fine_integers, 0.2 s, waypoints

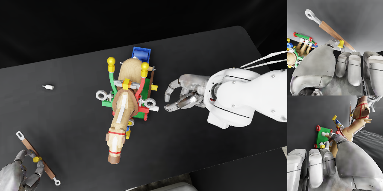R 410 -67 192, -21 63 -75, -80 33 50, 23, tips -39 -85 193, -36 -113 193, -18 -80 94, 2 -81 88, 23 -81 82. L 346 384 68, 38 -18 -91, 78 59 21, 16, tips -37 87 192, -38 112 193, -17 77 97, 3 78 91, 24 78 85. Camera 265 36 727, 33 -7 -94, -21 -98 0
41019,-6736,19203,-13880,24499,10430,2259,-3925,-8458,19307,-3619,-11275,19299,-1833,-7973,9392,180,-8056,8783,2294,-8119,8180,34619,38389,6756,12478,23985,263,1561,-3716,8735,19150,-3754,11190,19297,-1717,7730,9739,258,7762,9145,2411,7828,8510

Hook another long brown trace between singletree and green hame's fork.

41005,-6750,19188,-13871,24517,10423,2460,-3924,-8462,19306,-3615,-11262,19294,-1833,-7974,9391,178,-8059,8780,2298,-8111,8189,37897,36553,7064,12321,24144,-745,0,-3719,8729,19153,-3754,11190,19298,-1717,7730,9739,257,7764,9143,2404,7839,8497
